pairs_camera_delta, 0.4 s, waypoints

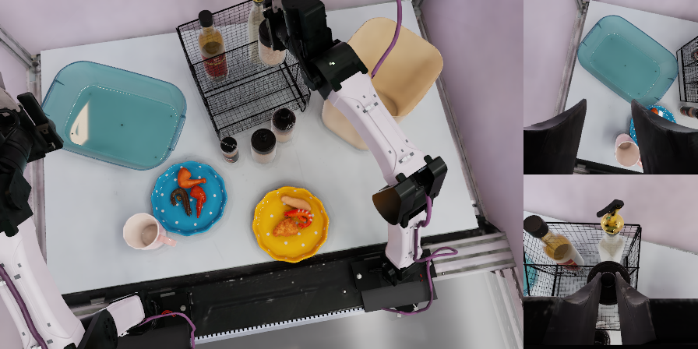R 24 -321 843, -37 -70 61, 91 -40 10, 16. L -401 -80 708, -28 -58 76, 94 -33 9, 54. Camera 1046, -1 -26 -97

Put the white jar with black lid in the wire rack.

R: position x=+3 y=+0 z=+6 rotation rx=-1.1 ry=+0.4 rz=+1.5 grip=-16 | L: position x=+0 y=+0 z=+0 rotation rx=+0.0 ry=-0.1 rz=-0.1 grip=+1
